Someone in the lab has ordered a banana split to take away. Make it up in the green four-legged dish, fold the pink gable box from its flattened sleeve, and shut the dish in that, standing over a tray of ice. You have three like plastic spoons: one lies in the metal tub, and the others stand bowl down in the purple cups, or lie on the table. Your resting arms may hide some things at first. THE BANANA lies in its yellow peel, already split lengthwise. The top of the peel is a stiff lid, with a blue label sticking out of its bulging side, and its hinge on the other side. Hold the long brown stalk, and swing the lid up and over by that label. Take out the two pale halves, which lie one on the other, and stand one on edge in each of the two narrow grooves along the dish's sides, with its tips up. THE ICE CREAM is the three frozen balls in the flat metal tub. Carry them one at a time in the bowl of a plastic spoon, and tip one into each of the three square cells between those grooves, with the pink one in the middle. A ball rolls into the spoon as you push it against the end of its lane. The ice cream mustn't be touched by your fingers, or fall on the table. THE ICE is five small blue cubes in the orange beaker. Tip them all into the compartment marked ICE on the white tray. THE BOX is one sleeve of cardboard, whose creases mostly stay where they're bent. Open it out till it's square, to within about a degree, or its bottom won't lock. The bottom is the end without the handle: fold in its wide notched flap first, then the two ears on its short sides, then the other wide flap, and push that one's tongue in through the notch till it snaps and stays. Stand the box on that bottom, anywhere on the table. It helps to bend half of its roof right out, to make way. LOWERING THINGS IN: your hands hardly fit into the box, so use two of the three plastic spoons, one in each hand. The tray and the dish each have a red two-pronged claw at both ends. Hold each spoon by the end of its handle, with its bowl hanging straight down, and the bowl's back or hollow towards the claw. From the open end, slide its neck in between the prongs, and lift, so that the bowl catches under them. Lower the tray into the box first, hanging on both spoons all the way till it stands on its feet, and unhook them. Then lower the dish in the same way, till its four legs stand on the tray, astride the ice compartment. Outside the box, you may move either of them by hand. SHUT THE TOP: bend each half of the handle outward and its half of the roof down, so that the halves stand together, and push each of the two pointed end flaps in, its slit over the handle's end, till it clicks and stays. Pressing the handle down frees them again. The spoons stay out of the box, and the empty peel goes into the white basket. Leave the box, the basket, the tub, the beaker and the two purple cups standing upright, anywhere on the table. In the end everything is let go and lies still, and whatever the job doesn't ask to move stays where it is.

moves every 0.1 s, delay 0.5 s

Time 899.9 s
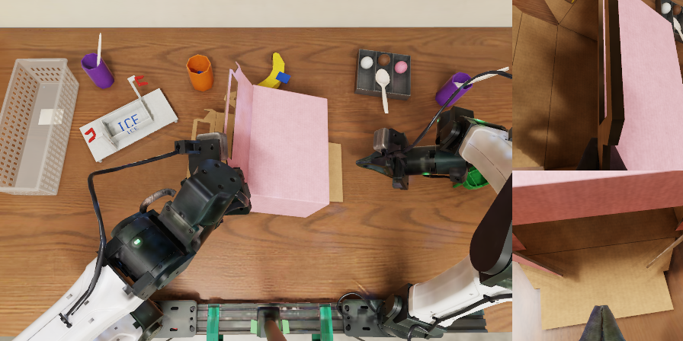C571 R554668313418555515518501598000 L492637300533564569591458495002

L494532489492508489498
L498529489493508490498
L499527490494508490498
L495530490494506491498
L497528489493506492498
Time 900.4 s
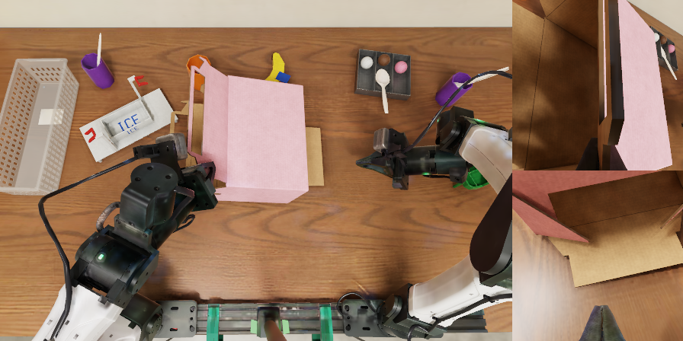C571 R554668313418555515518501598000 L477642303540554574581441499002

L499526489493506493498
L500525489494505493498
L500525490494505494498
L499526490494504494498
L499526490494504494498
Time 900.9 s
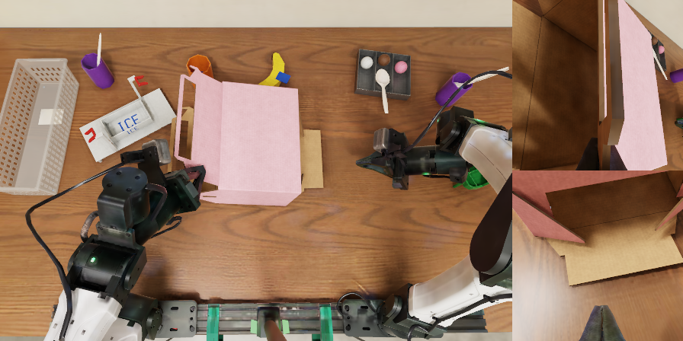C571 R554668313418555515518501598000 L473647303548550572574433497002

L500524490493504495498
L502522490493504496498
L503520490493504497498
L503521490493503497498
L502521491493503498498
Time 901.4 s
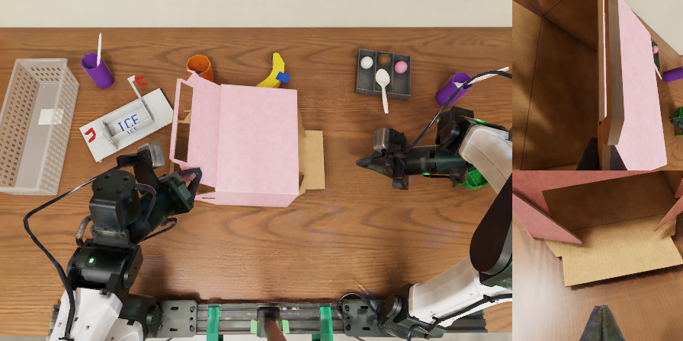C571 R554668313418555515518501598000 L472649303552546572570428496002

L502521491493503498498
L502517492495503498498
L502510494497502499498
L501505497
hold
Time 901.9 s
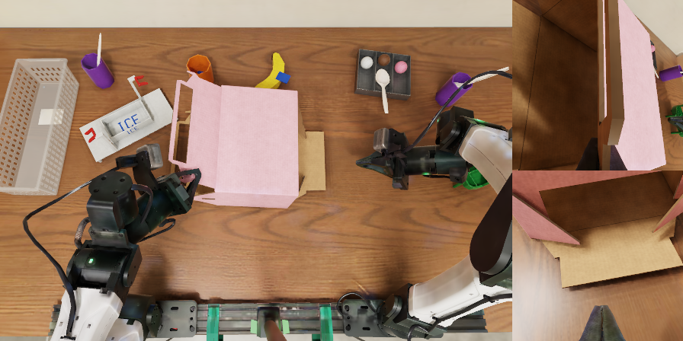C571 R554668313418555515518501598000 L472650303553546571568427496002

hold
hold
hold
hold
R499502503495506499514
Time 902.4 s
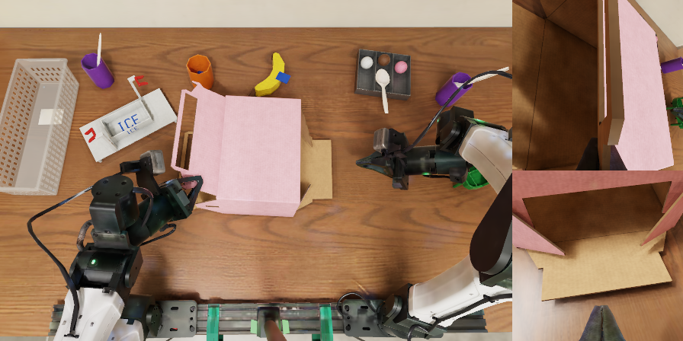C571 R554668313418555515518501598000 L472654300556548568567426497002

R498503507489511497509
R496504507484515496510
R494505504480516495500
R493505502479517495511
R494505502479518495508
R495506502478519494511
R495506502478519494508
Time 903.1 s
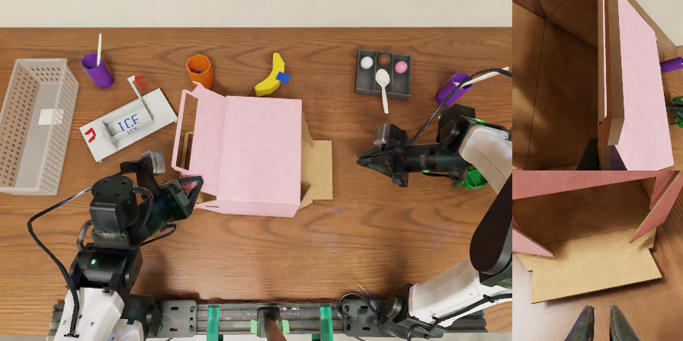C571 R555669317420557518527507596011 L472654300556548568567426497002

R495506503479519493511
R496504506481519493508
R497502509482519492511
R499500512484519492508
R499500514484519492511
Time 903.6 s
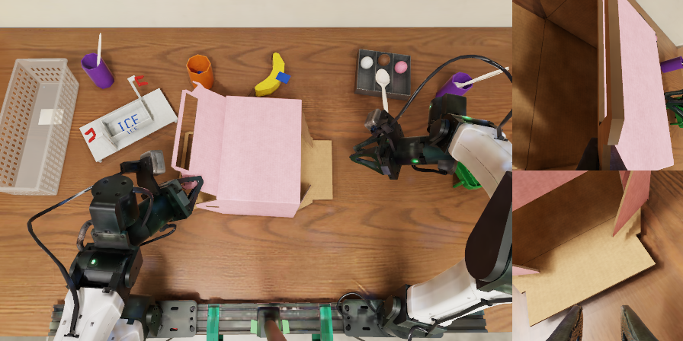C571 R552671320426565519546528584028 L472654300556548568567426497002

R499502513483519492508
R498505512482519492511
R498509510481519492508
R499510509481519492507
R499509510482519492500
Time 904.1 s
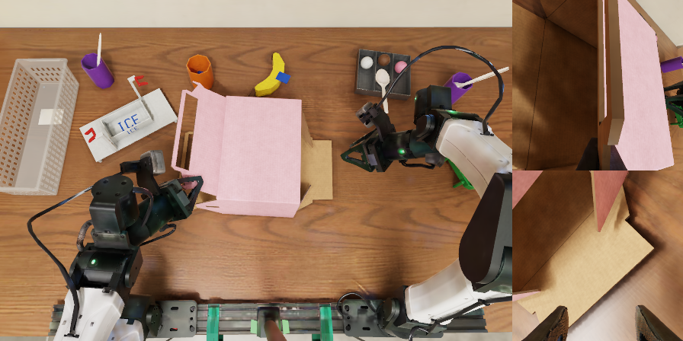C571 R550672322434573517563542565044 L472654300556548568567426497002

R499508511482519492500
R498507511482518492500
R498508511483518492500
R498510511484518492500
R496515510485517492500
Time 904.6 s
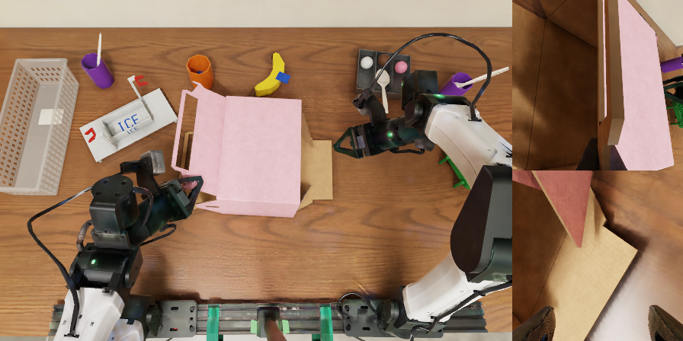C571 R548673327442581512578550538058 L472654300556548568567426497002

R494519509486515492500
R492523505491510494500
R491525502495506495500
R493522501498503496500
R495522496498501496500
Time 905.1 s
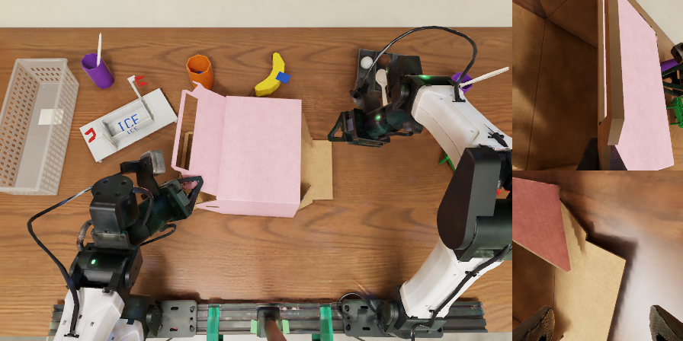C571 R546676332450586504586550506059 L472654300556548568567426497002

R490518493497500496500
R485515492497499496500
R488511493498499496500
R489509494499500496500
R490508495499500496500
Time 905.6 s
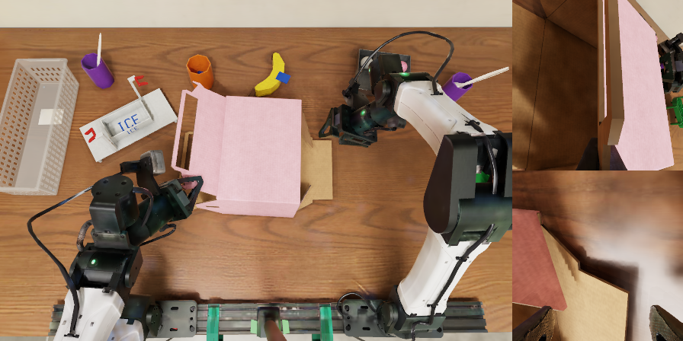C571 R543682335452588503587548495059 L472654300556548568567426497002

R488508494498500497500
R488507493
R486505493
R484503494
R481502494499497500500
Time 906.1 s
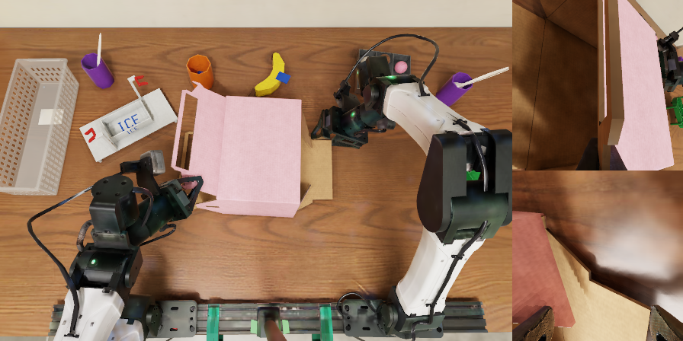C571 R538684335453588502588547494059 L472654300556548568567426497002

R479501494499497501500
R478499495500497502500
R480499495500497502500
R481499495500497503500
R482498495500496503500
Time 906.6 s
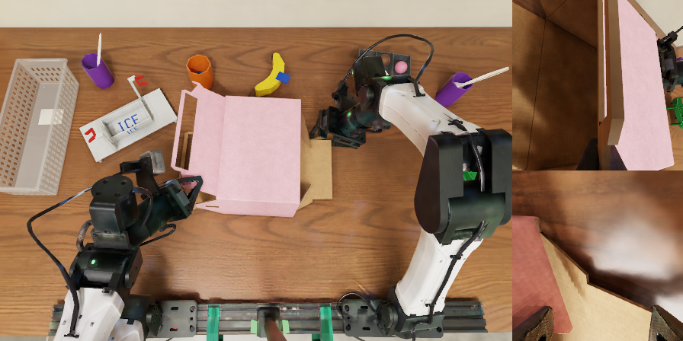C571 R538685335457590502590543491059 L472654300556548568567426497002

R482498495500496504500
R481498495500496504500
R481498495500496504500
R482498495500496504500
R486498495499497504500 L502500499
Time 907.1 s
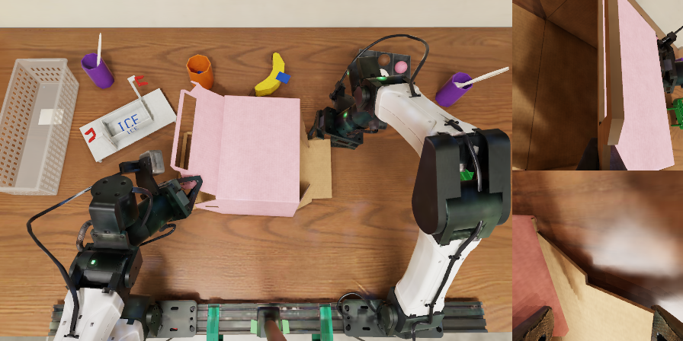C571 R537685335458591502590542491060 L472654301555548568567426497002

R489498496499498504500 L503500499
R496499498 L503500499
R503501500 L502500499
R503501500 L502500499
R503501500 L502500499
R503501500 L502500499
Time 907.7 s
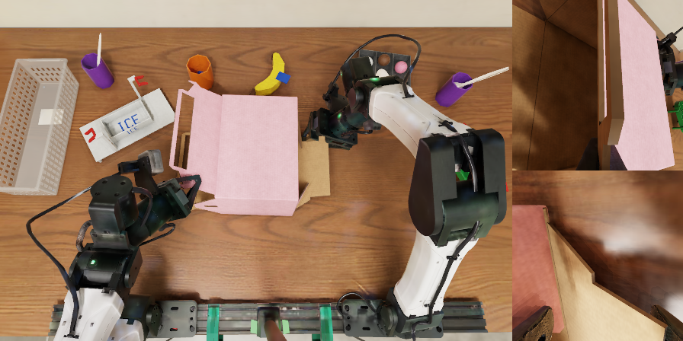C571 R532684333455589500589545495060 L471654301554548569567426498002

R503501500 L502500499
R503501500 L502500499
R503501500 L502500499
R503501500 L502500499
R503501500 L502500499
R502501500 L502500499
R502501500 L502500497
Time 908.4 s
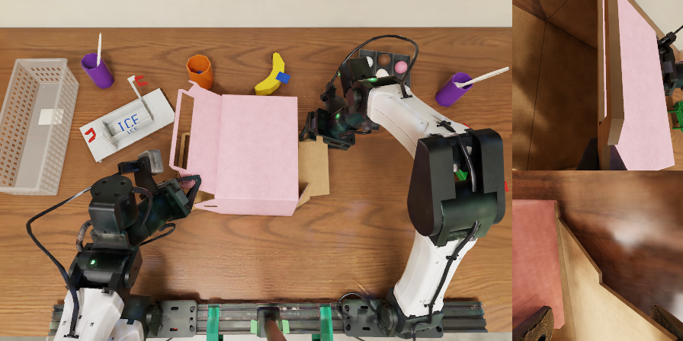C571 R532684333455589500589545494060 L471654301554548569567426498002

R502501500 L502500495
R502501500 L502500493
R502501500 L501500492
R502501500 L501501491
R502501500 L501501490
R501499500 L501502492
R500497500 L501503494
R499496501 L501503495
R498494501 L501502495
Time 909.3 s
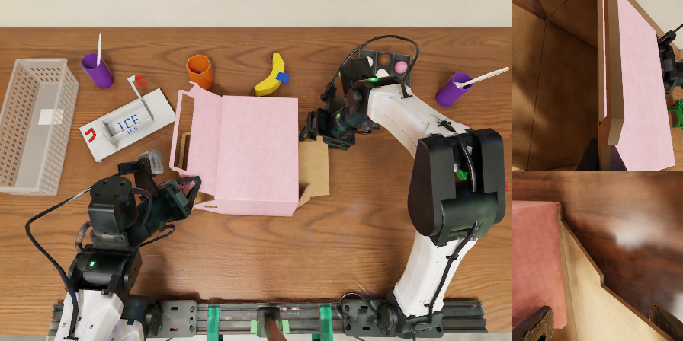C571 R532684333454589500589546494060 L471654300555548569568427498002

R497492501501500499494 L501502495
R496490502501500499494 L501502496
R496490503 L501504496
R496490504 L500503498
R496490506503499499500
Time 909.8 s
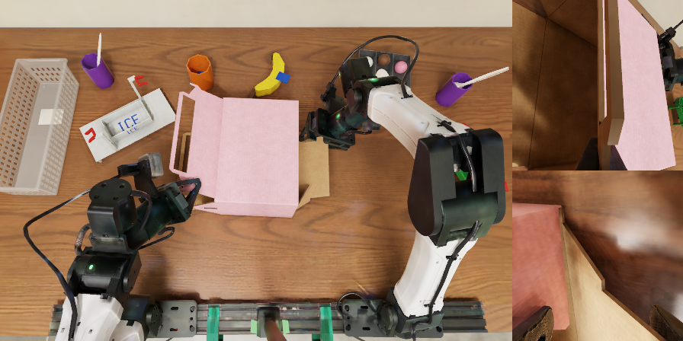C571 R532684333454589500589546494060 L471653299555548568568427497002

R496490506503499499500
R496490506503499499500
R496490506504499499500
R496491506504499499500
R497491505503499500500
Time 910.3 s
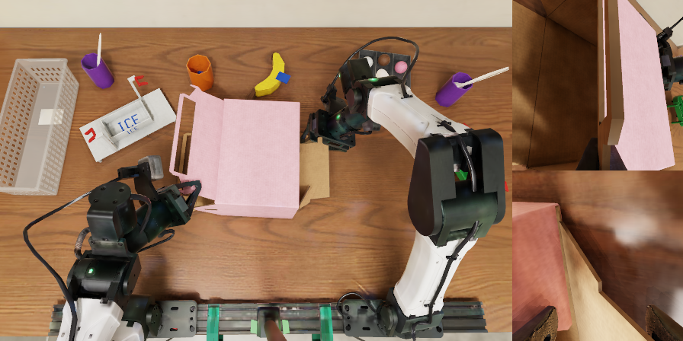C571 R532684332455589498589545492055 L472653298555547568568426496002

R497491505
R497492504
R498494503
R498495502
R498495502
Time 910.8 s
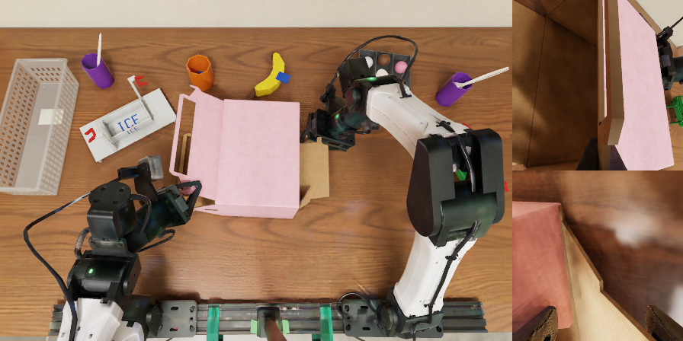C571 R531684332456590498590544493055 L472654298555548568567426497002

R498495502
R498496502
R499496501
R500498500
hold
R501502499
R501502499
R501502499
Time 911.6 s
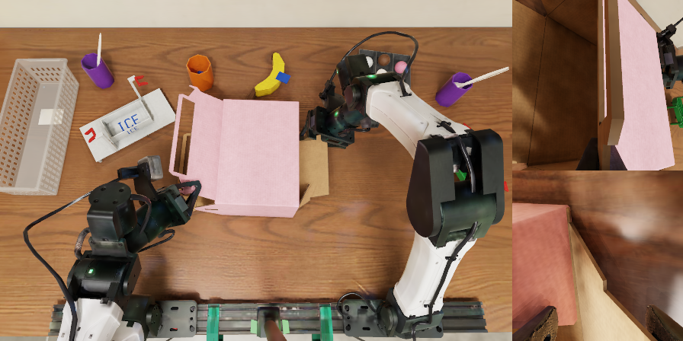C571 R531682333456590500590544494055 L471654298555548568567426498002

R501502499
R501502499
R501502499
R501502499
R501502499
R499500499
R498499499
R497497500500501500494
R496495500500500500494
R495494500500500500494
R494493500
R494493500
R495494500 L500500502
R496495500 L500500502
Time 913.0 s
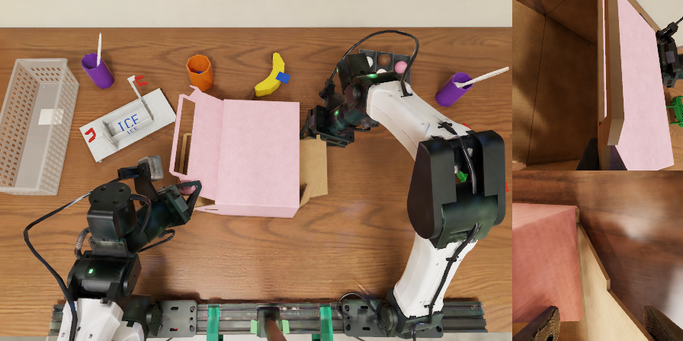C571 R530681334455589500589545494051 L472654298556547568567426497002

R496495500 L500500503
R501488500 L500500503
R506481499 L499500502
R511477500501500499506 L499500502
R514476502502500499506 L498500502
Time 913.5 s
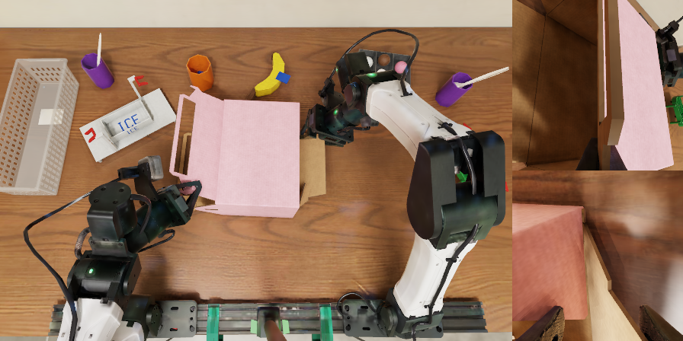C571 R530681334455589500589545493047 L472654298556547568567426497002

R518477503502500499507 L498500502
R521479504 L498500502
R522488500508494500496 L498500502
R520498495514488501500 L498500502
R520506487516484501493 L498500502
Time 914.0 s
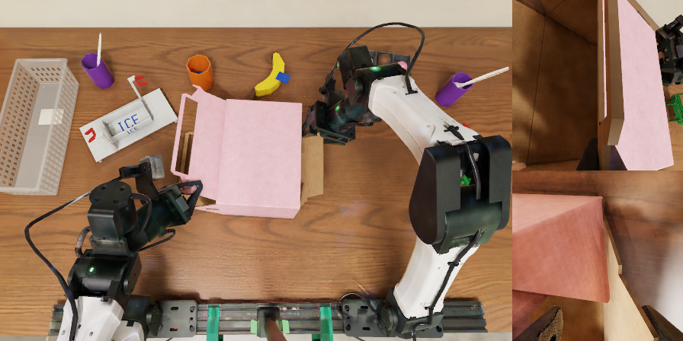C571 R529673332454589499589545493052 L472654298557547568567426496002

R521514480514482501495 L498500502
R521517479514481500492 L498500502
R520517479515480501494 L498500502
R519515479516479501492 L498500502
R519515480516479501494 L498500502
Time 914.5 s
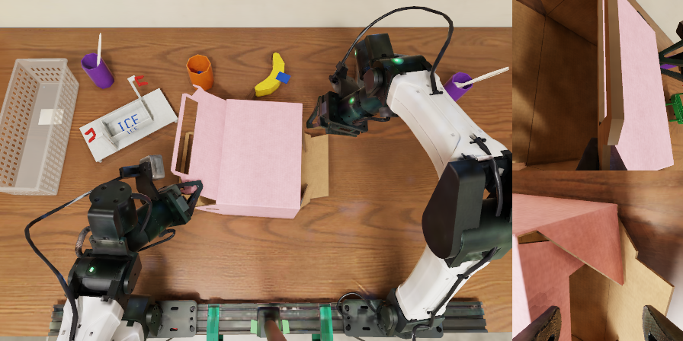C571 R533665333450586508587550507049 L472654298557547568567426496002

R518515479517479501492 L498500502
R517515479517479501494 L498500502
R516515478517479502492 L498500502
R516515479517480502494 L498500502
R516515479517480502492 L497500502
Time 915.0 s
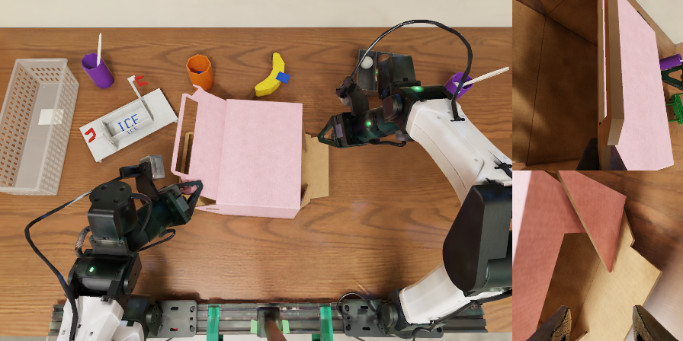C571 R537666327444581514580550534038 L472654298557547568567426496002

R515514478518479502494 L497500502
R514514479518479503492 L497500502
R514514479519479503494 L497500502
R513514478519479503492 L497500502
R513514476519479503494 L497500502
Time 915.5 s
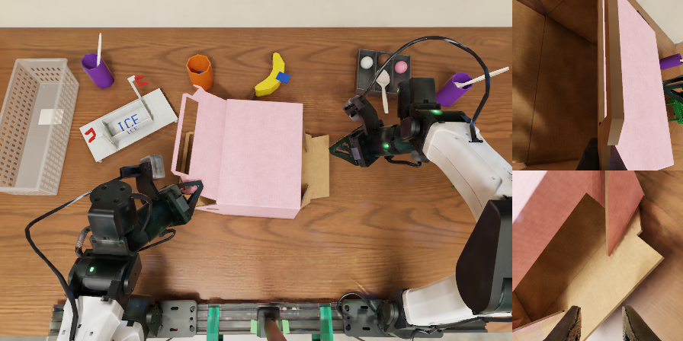C571 R542667321435573519564541565024 L472654298557547567567426495002

R509513480513485502500 L497500502
R509514482512486502500 L497500502
R508515481509487502500 L497500502
R509517481509487502500 L497500502
R507519485505491501500 L497500502
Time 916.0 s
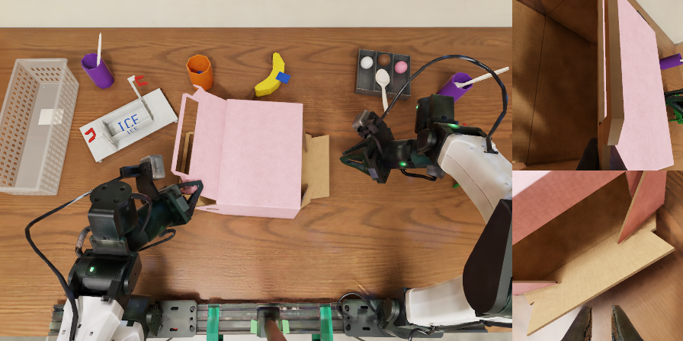C571 R547668316426565519544524587011 L472654298557547567567426495002

R507520485504491502489 L497500502
R507520483503492502489 L497500502
R509520483504491502500 L497500502
R509519483505491502500 L497500502
R507519486503493501500 L497500502
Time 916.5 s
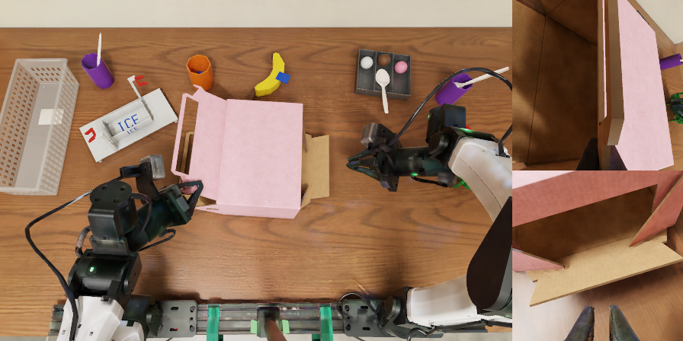C571 R549666313422559519530509595011 L472654298557547567567426495002

R505517490501496501500 L497500502
R504516491498498501500 L497500502
R504516491495499501500 L497500502
R504517491494500500500 L497500502
R505517491494500500500 L497500502
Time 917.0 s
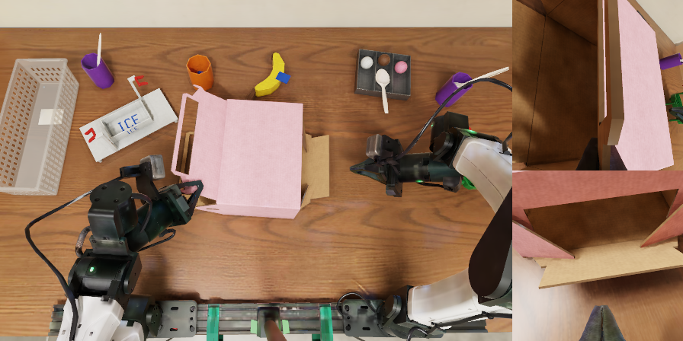C571 R551668310418556516519501598000 L472654298557547567567426495002

R504514492495500500500 L497500502
R502510493496500500500 L497500502
R501507494 L497500502
R501504496 L497500502
R501503498 L497500502
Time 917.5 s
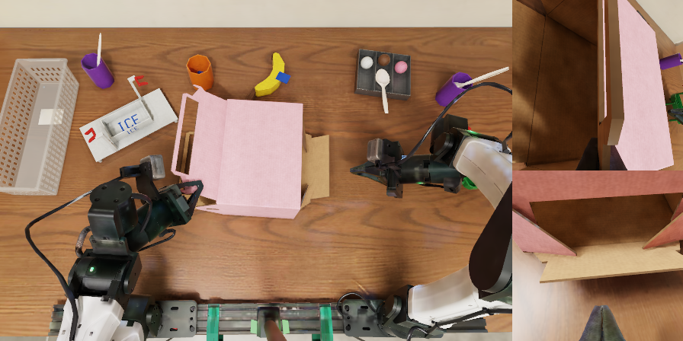C571 R551669309417554515516498599000 L472654298557547567567426495002

R500502499 L497500502
L497500502
L497500502
L497500502
L497500502
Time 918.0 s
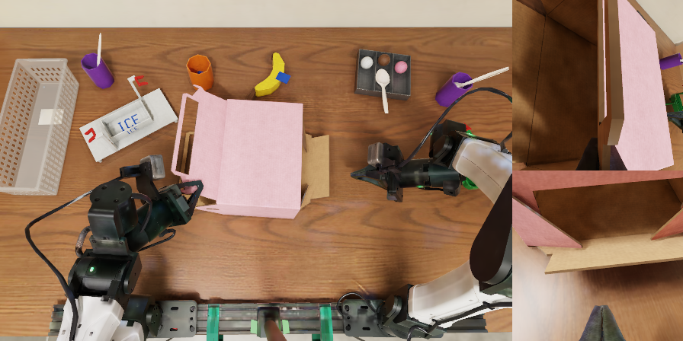C571 R552671307417554513516501599000 L472654298557547567567426495002

R492509495500502499500 L497500502
R485518490499503498500 L497500502
R479520486497504499500 L497500502
R475515486497504499500 L497500502
R475507491497505499500 L497500502
R475501494496505499500 L497500502
R479494499497505499500 L497500502
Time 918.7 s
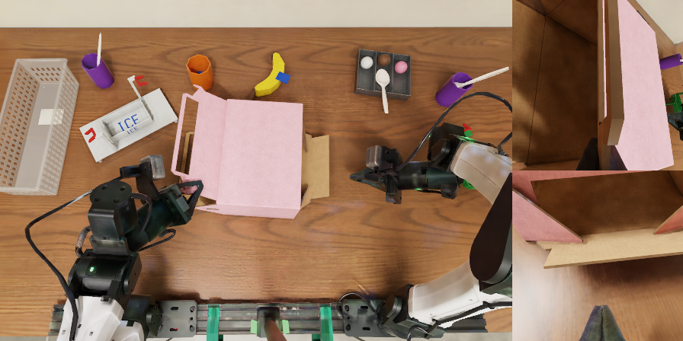C571 R551675306418555514517500599000 L472654298557547567567426495002

R484492501497505500500 L497500502
R484488503498504505500 L497500502
R481486504500503510500 L497500502
R474481503501502512500 L497500502
R469477500500500513500 L497500502
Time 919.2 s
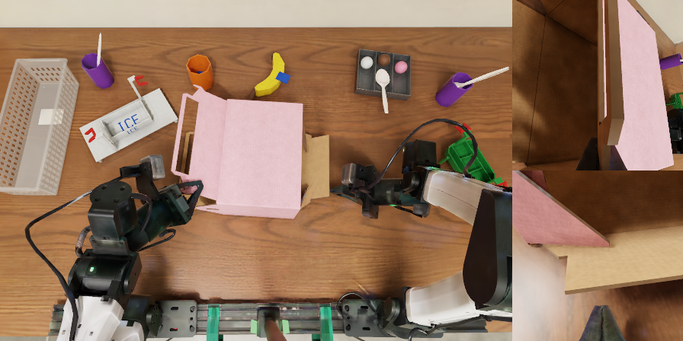C571 R542683301420558516519499598000 L472654298557547567567426495002

R466477499499500512500 L497500502
R465480499499500510500 L497500502
R466487498497500508500 L497500502
R468491498496500507500 L497500502
R476494498495500506500 L497500502
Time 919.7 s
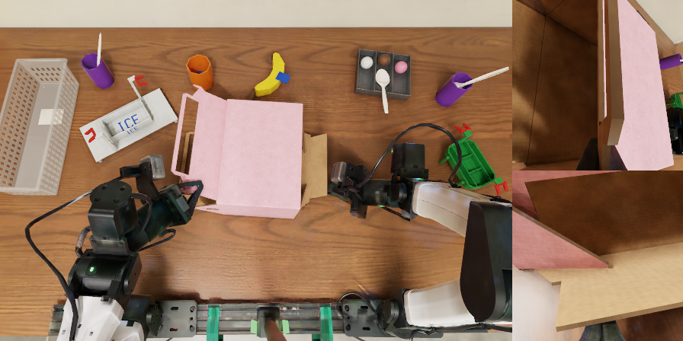C571 R536682303419555520524499597000 L472654298557547567567426495002

R480497498495500505500 L497500502
R481498498496500504500 L497500502
R481499497497499504500 L497500502
R481499495497498503500
R481500493496497503500
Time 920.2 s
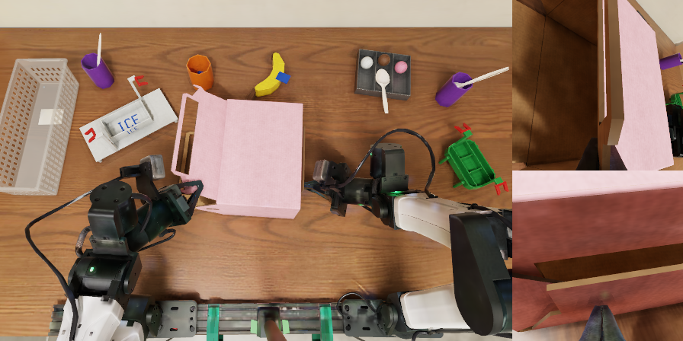C571 R523679304415547522524497597000 L472654298557547567567426495002

R483499493497496503500
R485499492497496503500 L500500501
R488498493497496502500 L500500502
R489498493498496502500 L500500504
R489497493499496502500 L500500504
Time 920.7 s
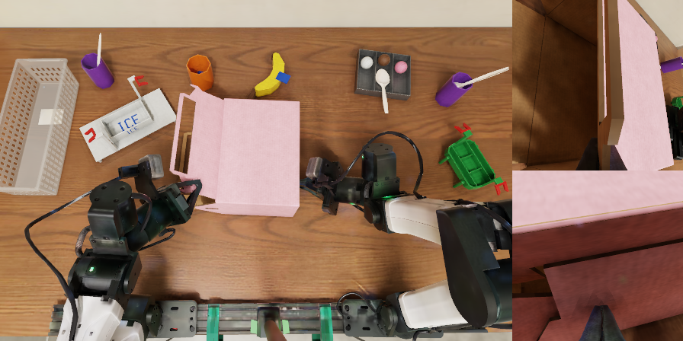C571 R520679305414545525527499596000 L472654299555547568567426497002

R490497493499496502500 L500500504
R491497493499496502500 L500500504
R494497495499497503500 L500500503
R496497497499498502500
R497497497
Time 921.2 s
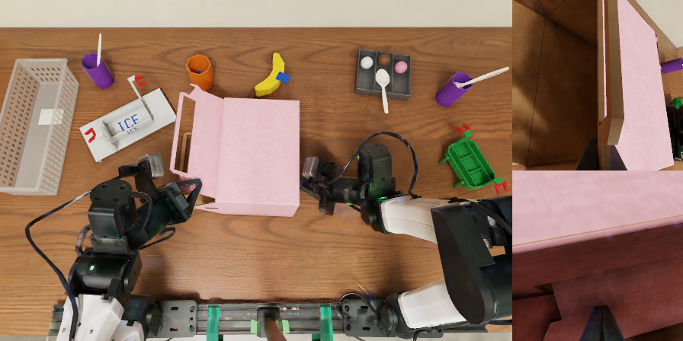C571 R519680305414545524527500596000 L472654299555547568567426497002

R497497498
R499497499
R500498501
R501498501
R501498501
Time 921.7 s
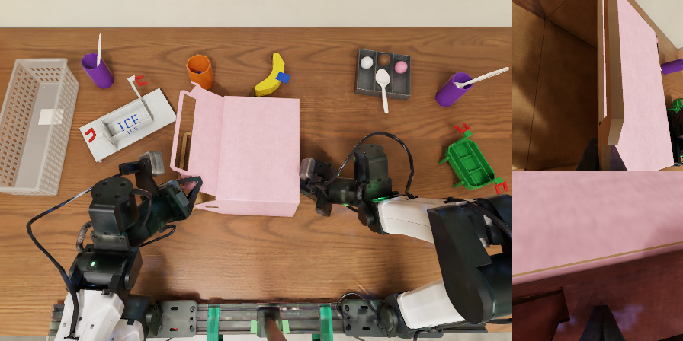C571 R517680304413545522525501597000 L472654300555548568567426497002

R500498501
R501498502
R501498502
R501498502
R500498502
R500498502
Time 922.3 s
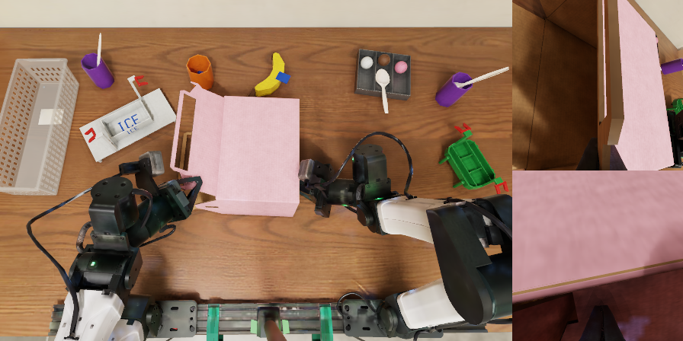C571 R516679303413544520524502597000 L472654300555548568567426497002

R501499502 L500500499
R501499502 L500500497
R515495505501500499500 L500500497
R529491509501500497500 L500499497
R527490512505499497500 L500499497
R531486520511499497500 L500499497
R537486521511498495500 L500499498
R534489520512499495500 L499499498
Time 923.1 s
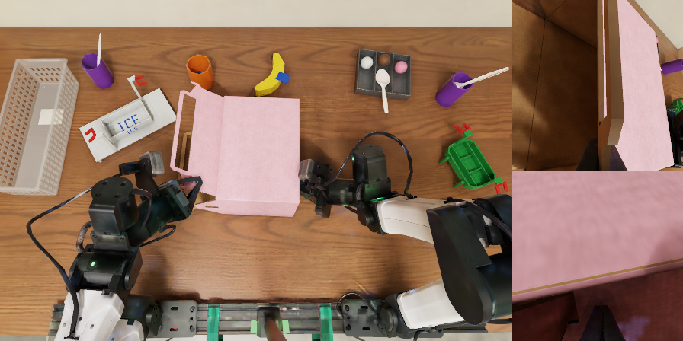C571 R516680302412545519523505597000 L472654300555548568567426497002

R535488522515498494500 L499499498
R539491518511498493500
R535494518511499493500
R535497519512498493500
R534501514508497493500
